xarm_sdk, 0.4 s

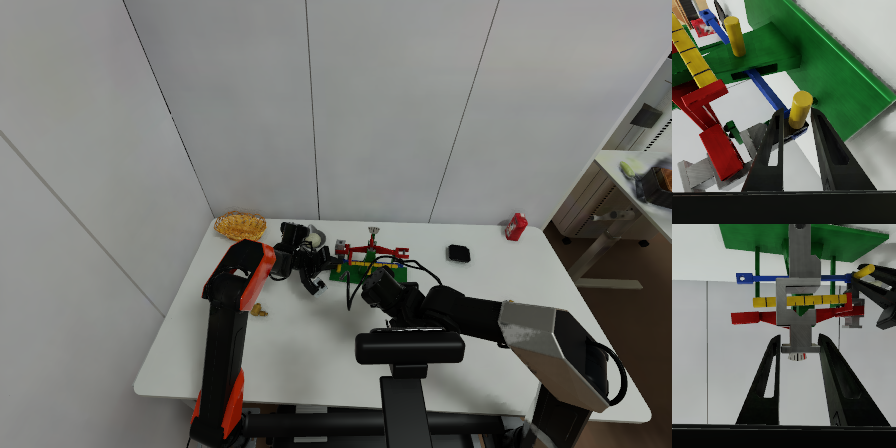R 287 -26 159, 80 9 -60, -11 99 0, 26. L 417 100 57, 28 -83 -48, 2 50 -86, 21. Camera -125 74 773, 70 4 -71, 5 -100 -1
right.set_servo_cartesian([287.2, -25.8, 158.7, 179.6, 53.3, -173.8])
right.set_gripper_position(246)
left.set_servo_cartesian([416.7, 100.2, 56.8, -118.9, 9.1, -166.1])
left.set_gripper_position(200)

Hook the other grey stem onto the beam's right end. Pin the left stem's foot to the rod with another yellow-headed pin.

right.set_servo_cartesian([325.6, -103.9, 160.3, 179.2, 53.5, -180.6])
right.set_gripper_position(0)
left.set_servo_cartesian([411.5, 111.5, 64.1, -118.9, 8.7, -166.2])
left.set_gripper_position(195)
